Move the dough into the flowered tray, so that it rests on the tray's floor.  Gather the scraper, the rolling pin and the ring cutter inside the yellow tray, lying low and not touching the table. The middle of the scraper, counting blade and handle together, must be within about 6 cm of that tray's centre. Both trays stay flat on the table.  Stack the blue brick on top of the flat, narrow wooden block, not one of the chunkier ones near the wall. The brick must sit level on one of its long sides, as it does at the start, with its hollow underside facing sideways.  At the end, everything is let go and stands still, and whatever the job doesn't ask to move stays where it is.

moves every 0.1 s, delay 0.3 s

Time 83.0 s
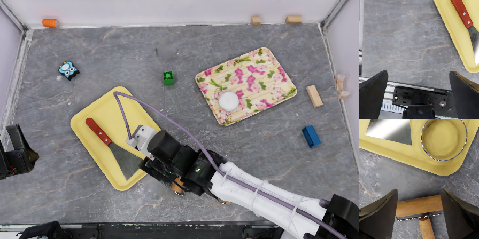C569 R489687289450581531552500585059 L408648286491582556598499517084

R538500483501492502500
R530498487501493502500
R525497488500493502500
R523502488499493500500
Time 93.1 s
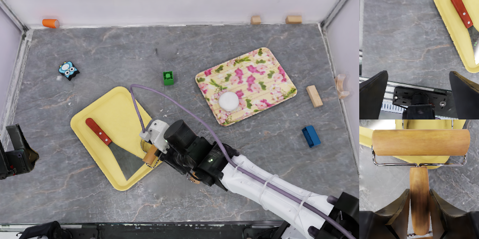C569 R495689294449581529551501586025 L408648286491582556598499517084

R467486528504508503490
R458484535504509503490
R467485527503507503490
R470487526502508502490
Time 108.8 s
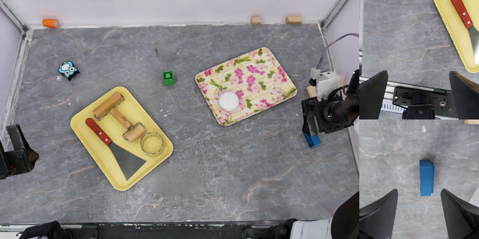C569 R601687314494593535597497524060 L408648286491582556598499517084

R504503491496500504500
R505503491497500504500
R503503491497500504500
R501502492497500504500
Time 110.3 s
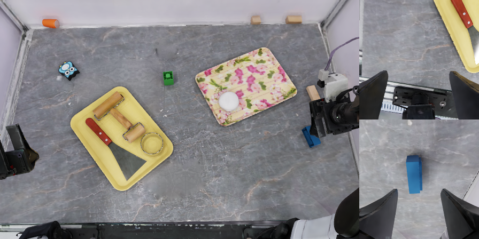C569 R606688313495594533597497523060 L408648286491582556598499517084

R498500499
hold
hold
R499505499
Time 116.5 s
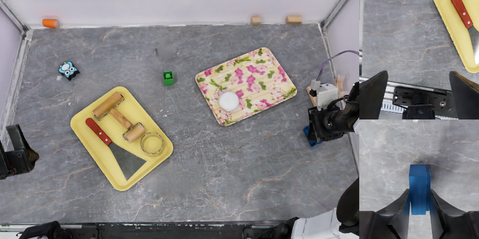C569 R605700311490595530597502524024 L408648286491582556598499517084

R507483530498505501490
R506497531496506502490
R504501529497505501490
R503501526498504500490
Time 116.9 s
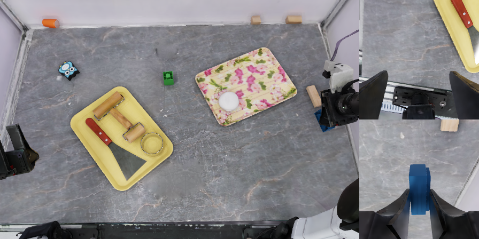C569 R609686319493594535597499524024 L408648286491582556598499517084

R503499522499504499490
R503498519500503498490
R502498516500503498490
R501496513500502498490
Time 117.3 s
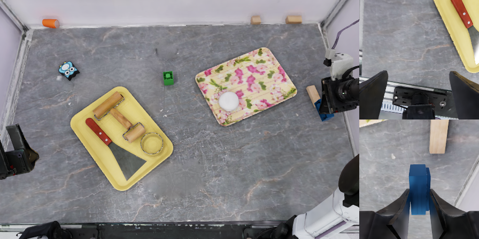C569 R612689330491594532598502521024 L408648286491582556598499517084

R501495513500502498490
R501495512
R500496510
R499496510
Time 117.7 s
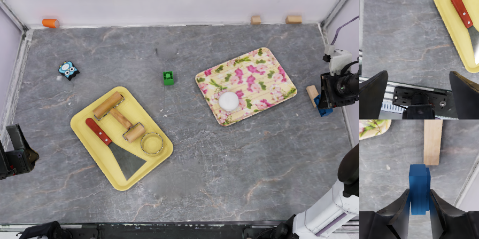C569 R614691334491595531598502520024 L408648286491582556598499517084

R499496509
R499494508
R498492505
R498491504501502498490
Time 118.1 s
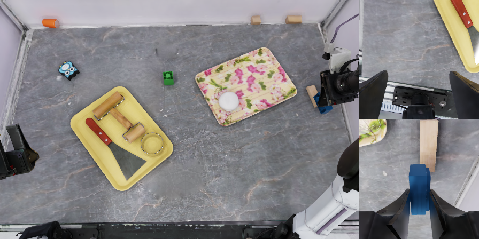C569 R615692337491595531598503520024 L408648286491582556598499517084

R498490504501502498490
R498490504501502498490
R498490504501502498490
R498490504501502498490
R498490504501502498490
R498490504
R499492502
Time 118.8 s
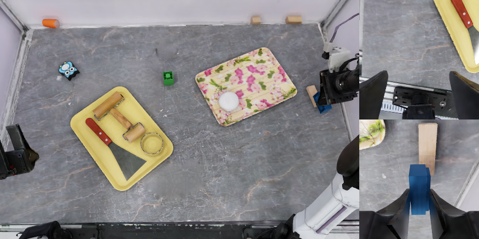C569 R615693337491595531598503520024 L408648286491582556598499517084

R500494500
R501495499
R501495499
R501495499
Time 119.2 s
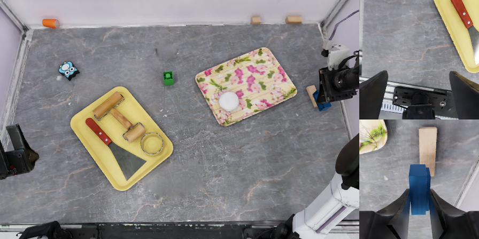C569 R614692338492595531598502519024 L408648286491582556598499517084

R501495499
R501495499
R501495500
R501495500
R501495500
R501495500
R500495500
R500496500
R500496500
R501496500
R500496500
R501496503
R501496506
R502497512
R503500517
R502509519
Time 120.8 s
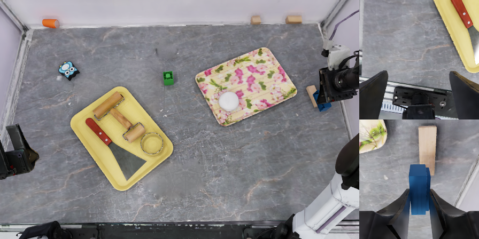C569 R614692338493595531598502518024 L408648286491582556598499517084

R501516517497499501490
R499517510496499501490
R499518506496499501490
R499516504497500501490
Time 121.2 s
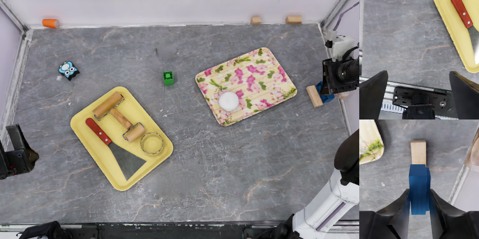C569 R616689345495594535598499518024 L408648286491582556598499517084

R499516504
R499517502
R499518501
R499516502
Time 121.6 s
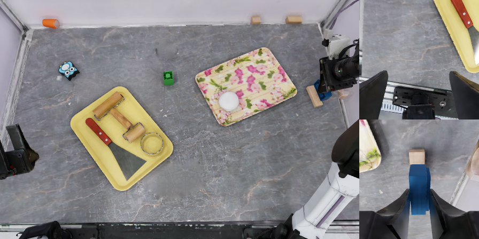C569 R616692347494594533598500519024 L408648286491582556598499517084

R499518502
R499520501
R499521500
R499521499
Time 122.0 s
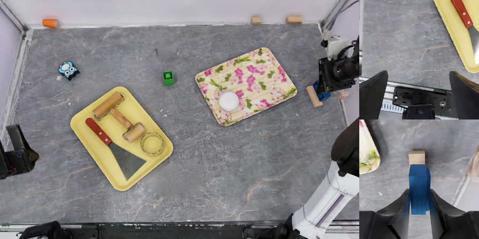C569 R616693347494594533598500518024 L408648286491582556598499517084

R499519500
R499517500
R499516500
R499516499
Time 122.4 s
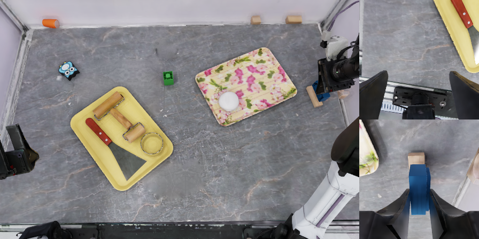C569 R616694348494594533598500518024 L408648286491582556598499517084

R499515499
R498514499
R499511499
R499510500
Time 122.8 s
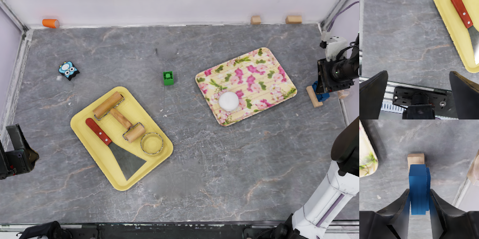C569 R616695348494594533598500518024 L408648286491582556598499517084

R499510499
R499510499
R498510499
R498510499
R498510499
R498510499
R499510499
R499509499
R500506499
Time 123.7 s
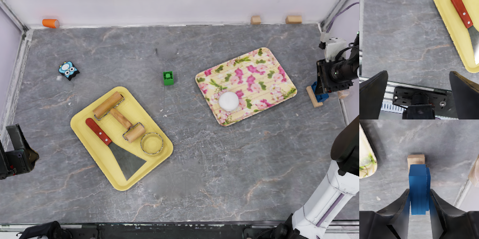C569 R616696348494594533598500518024 L408648286491582556598499517084

R500503500
hold
hold
hold
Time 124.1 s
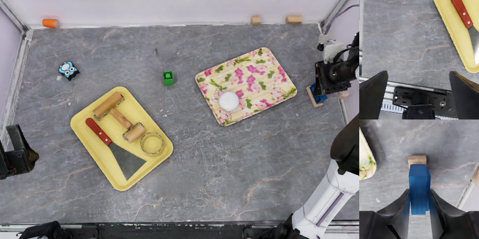C569 R616698348493595531598501518024 L408648286491582556598499517084

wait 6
R500501499500500500537
R500501499500500500537
R500500499500500500534
hold
R500498501
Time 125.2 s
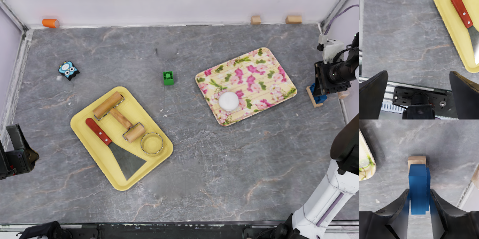C569 R616698348493595532598501518041 L408648286491582556598499517084

R500498501
R500498501
R500498501
R500498500
R500492500
R500486500
R499472498
R498459496
R495443488
R491432479
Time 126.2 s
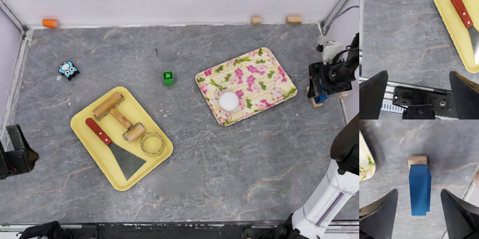C569 R616699347493595531598501518060 L408648286491582556598499517084

R488429471
R488424469
R489434473
R490446476
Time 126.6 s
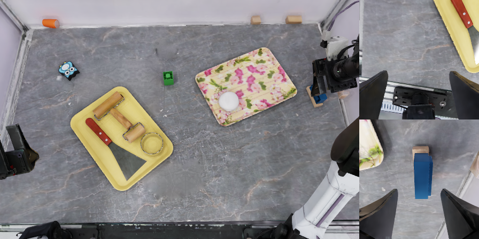C569 R615690345493595529598502518060 L408648286491582556598499517084

R493464482
R496475488
R498480492
R499480494
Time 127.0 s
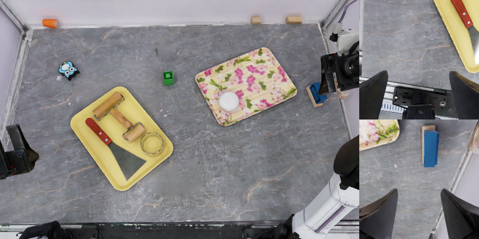C569 R612675339493595531598501518060 L408648286491582556598499517084

R499479496
R499479496
R499479496503500499500
R500479496503500499500
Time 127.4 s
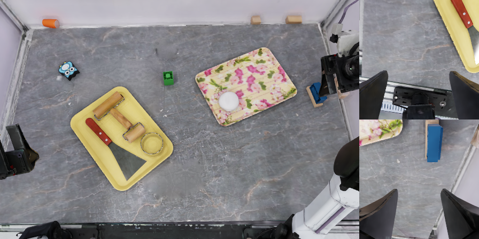C569 R611675337492595529598502518060 L408648286491582556598499517084

R499479497503500499500
R499479497503500499500
R500479497503500499500
R500479497503500499500
R500480497503500499500
R500480497503500499500
R500480497503500499500
R500480497503500499500
R500480497503500499500
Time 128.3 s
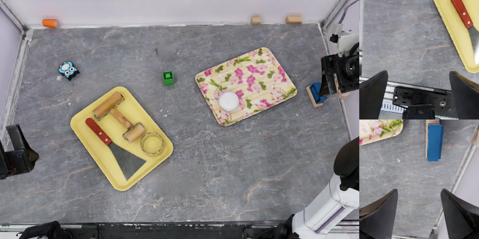C569 R611675337492595529598502518060 L408648286491582556598499517084

R500480497503500499500
R500482498503500499500
R500485498503500499500
R500491498
R500496499
hold
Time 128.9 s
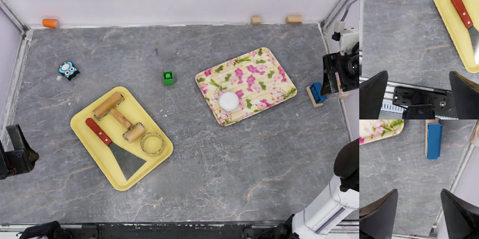C569 R611671337493595530598501518060 L408648286491582556598499517084

hold
hold
hold
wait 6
R500502499
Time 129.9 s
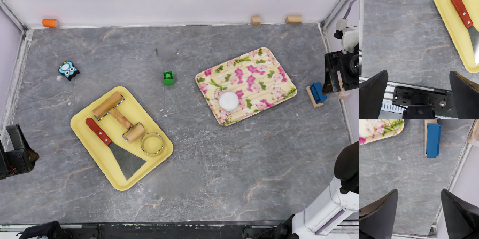C569 R611669337494595532598500519060 L408648286491582556598499517084

R500502499
R500502499
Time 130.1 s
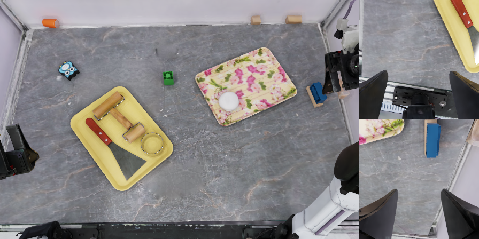C569 R611669337494595532598500519060 L408648286491582556598499517084

done
